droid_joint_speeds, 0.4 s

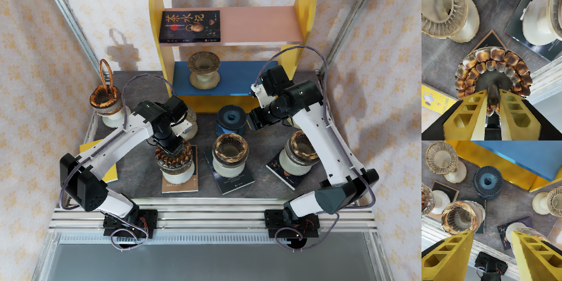R joints 26 82 97 -82 1 0, 272 -174 282, 35 16 -92, 43 -90 0, 56. L joints -34 85 79 -77 0 1, 218 138 178, 9 -7 -99, -60 -80 0, 15. Camera -177 -13 949, 48 1 -87, 0 -100 -1

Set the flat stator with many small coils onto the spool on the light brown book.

[0.00, 0.00, 0.00, 0.00, 0.00, 0.00, 0.40, 0.00, -0.01, -0.01, 0.00, 0.00, 0.00, 1.00]
